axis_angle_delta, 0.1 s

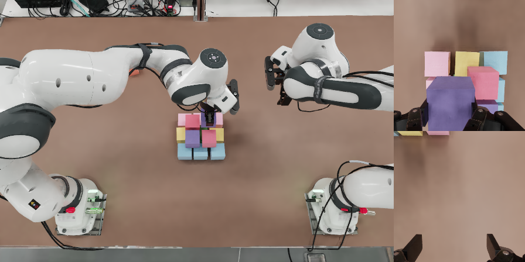R 385 -303 192, 1 0 -100, 100 1 1, 86. L 287 -14 186, -2 0 -100, -100 -1 2, 54. Camera -93 29 1035, 35 0 -94, 0 -100 0

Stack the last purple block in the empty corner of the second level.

right position: -0.1 0.3 0.2; rotation: 0.55 0.47 0.69 0.5
left position: 1.1 -0.7 -0.2; rotation: 0.10 -0.94 -0.33 1.1; gripper: 1.4
